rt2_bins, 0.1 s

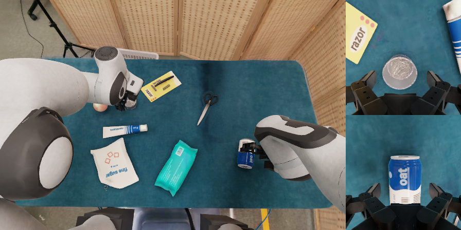R 335 -330 65, 5 29 -95, 17 94 30, 85. L 548 205 48, -1 0 -100, -96 29 1, 85. Camera 169 -20 866, 36 2 -93, 6 -100 0

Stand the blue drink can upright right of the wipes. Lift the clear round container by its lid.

0 126 130 123 128 128 128 0 128 128 126 128 128 128 0
